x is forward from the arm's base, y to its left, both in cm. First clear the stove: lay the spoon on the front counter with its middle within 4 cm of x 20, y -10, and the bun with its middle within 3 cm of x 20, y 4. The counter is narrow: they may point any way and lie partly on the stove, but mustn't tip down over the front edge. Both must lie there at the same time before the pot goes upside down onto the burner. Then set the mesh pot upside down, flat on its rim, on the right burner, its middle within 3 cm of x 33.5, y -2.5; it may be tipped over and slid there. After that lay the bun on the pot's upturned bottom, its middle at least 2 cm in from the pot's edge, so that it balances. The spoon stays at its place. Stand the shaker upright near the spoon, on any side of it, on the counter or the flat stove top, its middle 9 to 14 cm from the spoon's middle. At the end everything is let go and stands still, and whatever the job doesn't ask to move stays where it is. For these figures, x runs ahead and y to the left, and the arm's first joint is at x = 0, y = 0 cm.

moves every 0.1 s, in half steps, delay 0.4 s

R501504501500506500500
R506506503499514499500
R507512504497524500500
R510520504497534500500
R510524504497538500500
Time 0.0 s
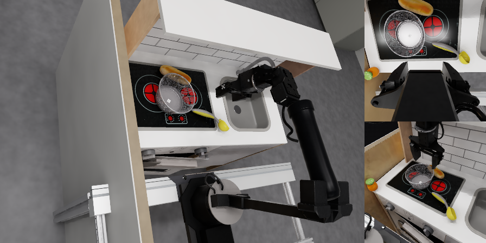C552 R611631341488599510402490485056

R512526505496540499500
R514526505494540497494
R516526504494540497494
R516528504496540499495
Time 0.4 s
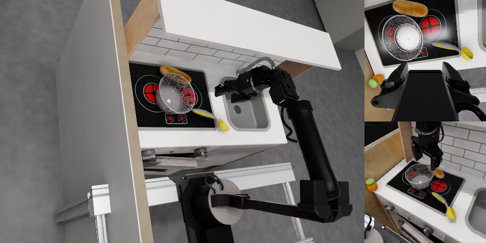C552 R611633341488599512401488505056

R516528504496540499500
R516528504494540497500
R516526504494540497500
R516528504496540499500
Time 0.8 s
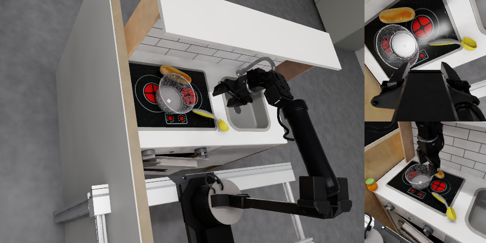C552 R613638342491599512407487533050

R517528505496540499500
R516526504494540497495
R516526504494540497495
R516528504496540499500
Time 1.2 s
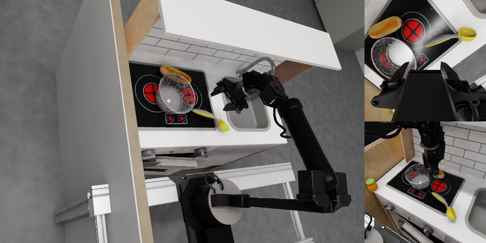C552 R615643343493599511420488559050

R517530502496542499500
R517528502494542497500
R516526504494540497500
R516528504496538499500
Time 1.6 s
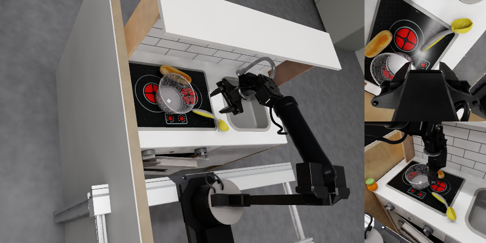C552 R617647343495599509440490579045

R517528502496540499500
R517528502493542499500
R516528504494540497500
R516526504496538499500
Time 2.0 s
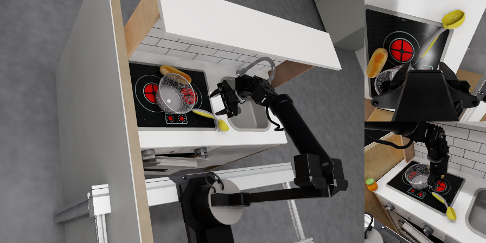C552 R619652344497600507465492593045

R513522504496534499500
R511518502496526499500
R511516502499522499500
R511516502499524499500
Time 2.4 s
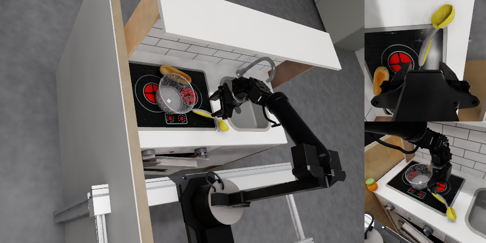C552 R621657344498600504492496600045

R511518502499526499500
R510514501499516499500
R508510500496512499500
R507510501499514499500
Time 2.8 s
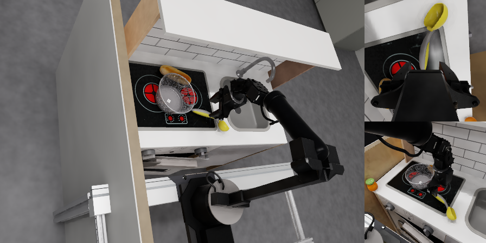C552 R622660345498600503510497600045

R507508501499510499500
R507504501
R506504500
R504502501
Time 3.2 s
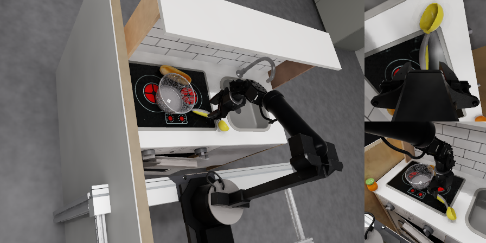C552 R623662345498600502519499598045

R506502500
R504502501
R504502501
R504502501
hold
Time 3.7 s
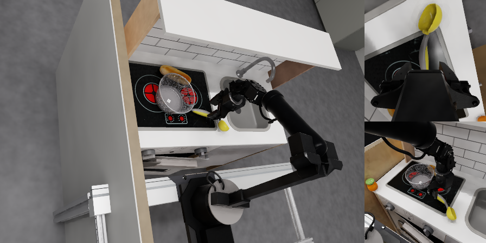C552 R623662345498600501520499598045

hold
hold
R500508500
R500516500
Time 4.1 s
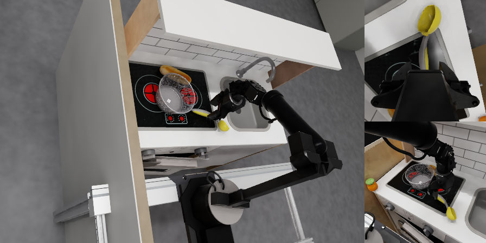C552 R624662345498600501521500598045

R500530500
R500542497
R500538494
R500528494
R500514494499500499460
R500504494499500499460
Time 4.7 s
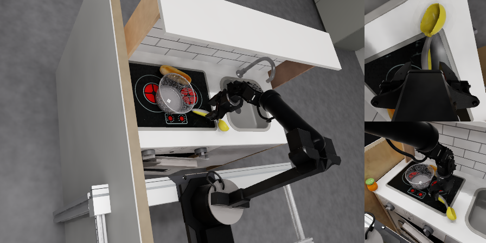C552 R624667346498600503521498598045

R500502497499500501470
R499500499499500501482
R497500497500500500482
R499502499500500500482
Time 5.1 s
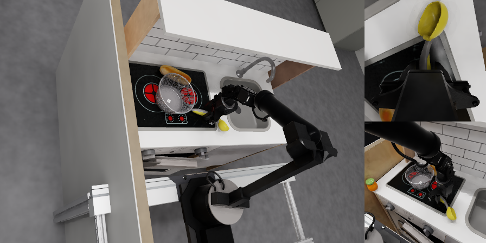C552 R624671345499600502522499598019

R500492497
R500486494
R500474492
R501464487
R502466491
R503474494
R501486496
R500492497
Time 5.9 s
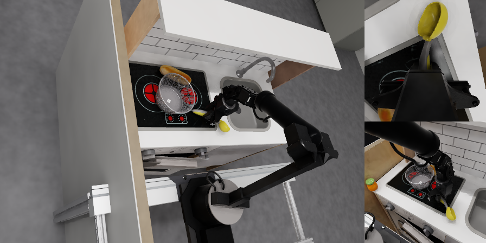C552 R624668344499600501522499598019

R500496497
R500496497
R501496499
R501496499
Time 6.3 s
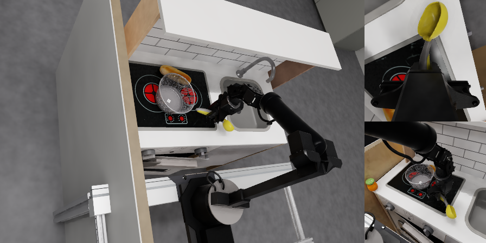C552 R624665343499600501522499598019

hold
hold
R503500494499494501490
R505502491499490501490
R512504481499482501490
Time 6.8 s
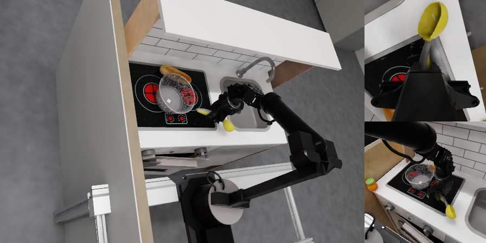C552 R624664343499600501522499598019

R514506472500472503490
R521506468502468504490
R520506469502470504490
R512504484503484503490
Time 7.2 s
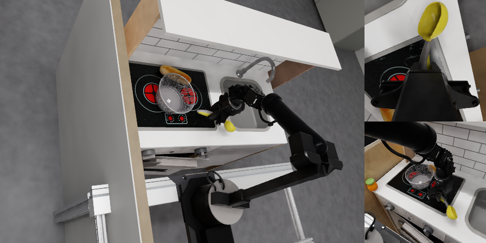C552 R625665342499600500516500599019

R509508487503488503490
R509512487503482503490
R508512486500488503490
R504512493
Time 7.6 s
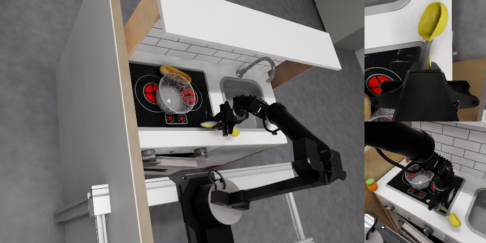C552 R629666335497600498493502600019

R501514499501498501490
R500516500
R501518499
R500518500
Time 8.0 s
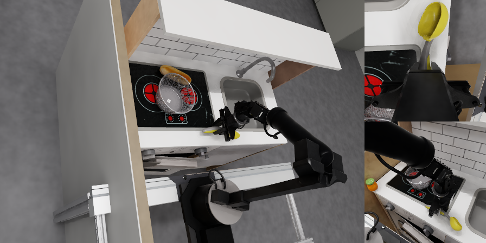C552 R631668333497600498483502599019

R499518499
R499512499500498500525
R497508500500498500525
R499504501501500501520
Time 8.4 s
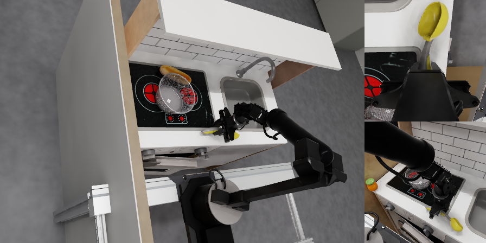C552 R631670333497600500482499598019

R500504500
R497504500
R497504500
R497504500
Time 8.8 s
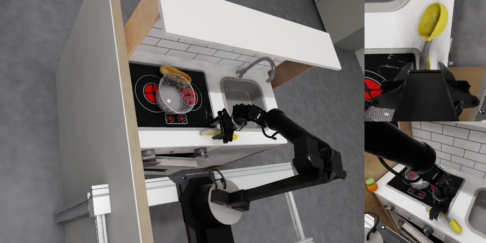C552 R631671333497600500481499598042

hold
hold
hold
hold
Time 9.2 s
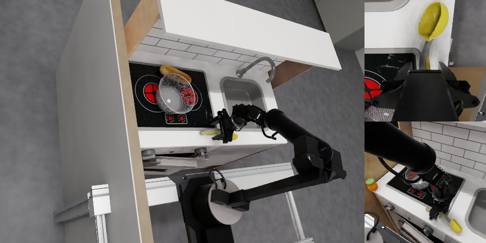C552 R631671333497600500482499598042

R502494504503500500500
R502488510506500500500
R502470515507500501500
R501454520509500502500
R491452530506504511500
R483456542504508520500
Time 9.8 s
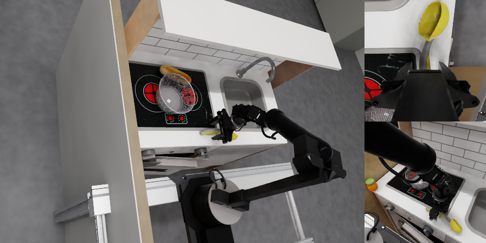C552 R631671333496600501481499598042

R474468552500510527500
R468478558497510533500
R467486559496510534500
R468488558496510534500
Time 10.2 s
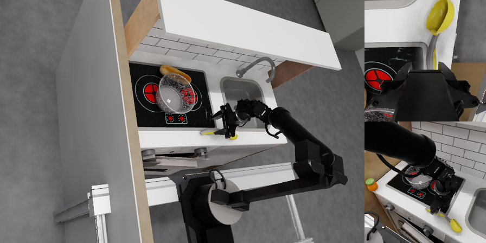C552 R629664337488599504484494599042

R468492558494510536506
R470498556494510536506
R470504554494508533505
R474506549496508528500
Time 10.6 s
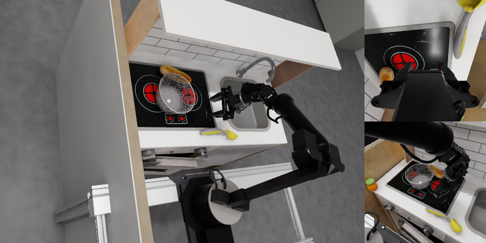C552 R622660348467594505493493599042

R480506536498504520500
R484504529498504517500
R484502523498504517500
R487502520499502513500
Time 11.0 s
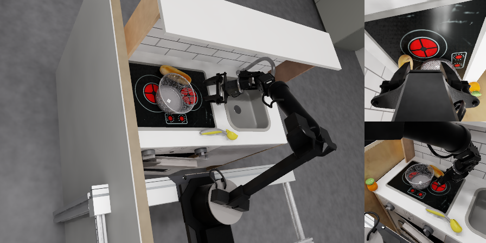C552 R614660360443582505503496600049

R489500517499500510500
R491498516499500510500
R491498510499500507500
R492500512499500507500
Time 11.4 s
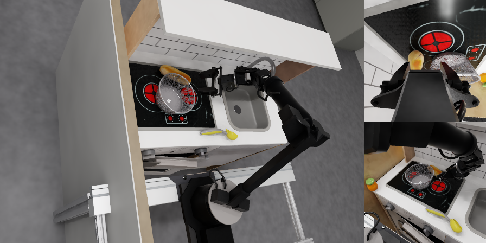C552 R612661365436576507507497600049

R492498514500500508500
R491500513499500510500
R493498507
R497496503
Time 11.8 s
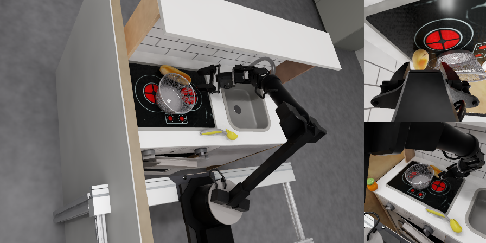C552 R610661368431572508509498600049

R499496501
R499496501
R499494501
R499494501
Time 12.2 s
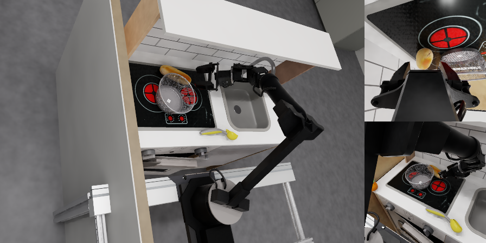C552 R610662369429570508510499599049

R499496501
hold
hold
hold
R494504500
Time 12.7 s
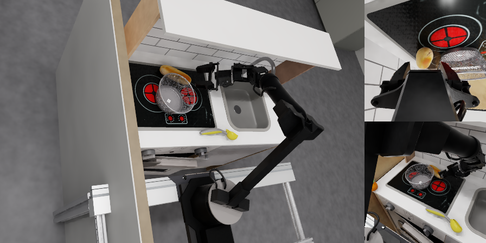C552 R609661369428569508510499600049

R493510502
R482522502
R475532501
R472538501
R469538501
R477532498
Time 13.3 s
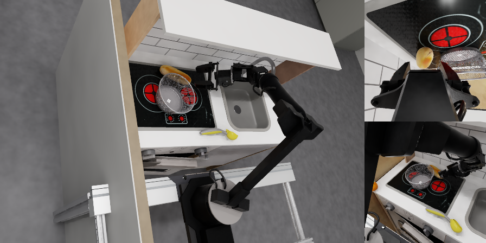C552 R608662370427568507509499600049

R484522496
R491512498499500499460
R496508496499500499460
R497506497499500499465
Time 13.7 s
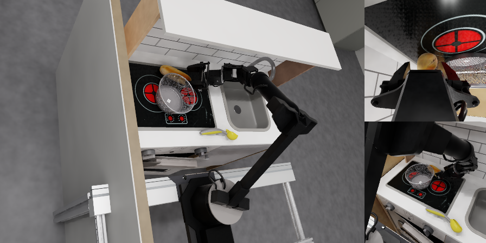C552 R604667371427568508509498600049

R497506497500500497471
R497506497500500497472
R499506499499502499472
R503494500
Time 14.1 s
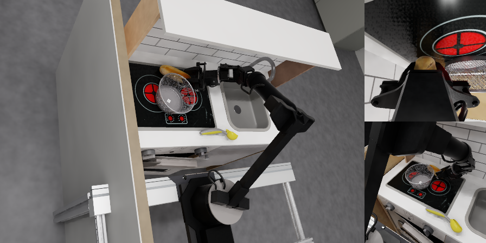C552 R603669371427568507508498600029

R504484501
R513464507
R517448508
R519452509
R517458511
R516478506
R513486504
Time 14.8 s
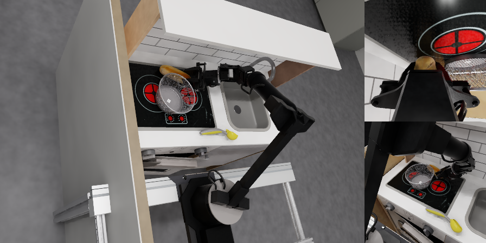C552 R602666371427568505509501600029

R509490502
R507492501
R507490501
R507492501
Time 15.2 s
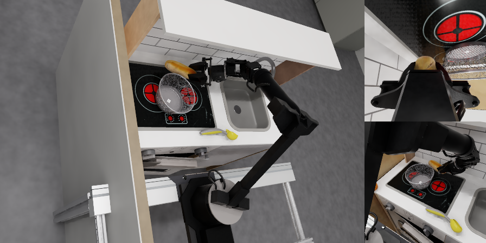C552 R604662372427568506508500600029

R509494502
R504494501
hold
hold
hold
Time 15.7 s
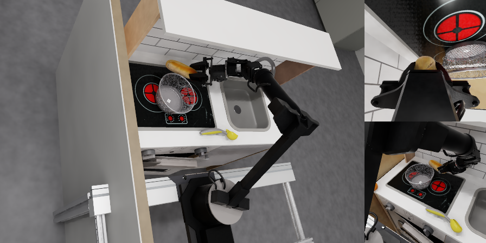C552 R604661372427568507509500600029

hold
R507486498
R515472498500496500490
R529446489503494500490
R540428483503496500490
R534446460501494501490
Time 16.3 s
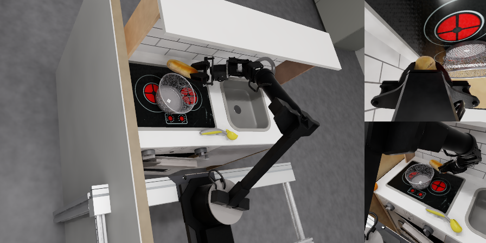C552 R605661372427568506508500600029

R522470441503492500490
R512486440500492500490
R504496436499492501490
R503500429500490500490
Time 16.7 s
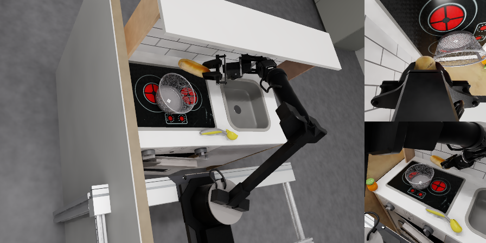C552 R611648368427568504504499600029

R502500423500490500490
R503500449
R502504448499494501490
R500508432499490501490
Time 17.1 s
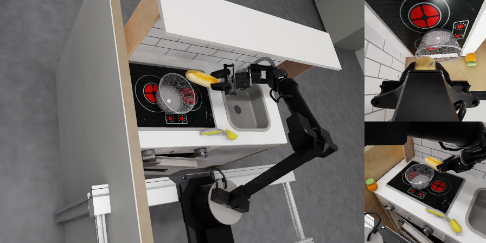C552 R612647355427568498497499600029

R500508424499490501490
R502502453
R495520461500496503490
R489540449500494503490
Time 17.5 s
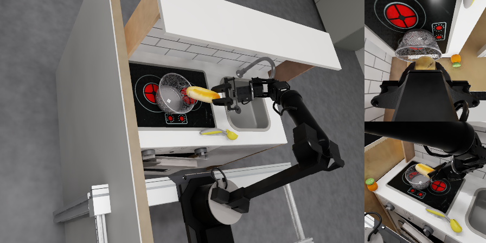C552 R613647343427568494491499600029

R486544447499494501490
R487548461500494500490
R486552471
R486550477497498500490
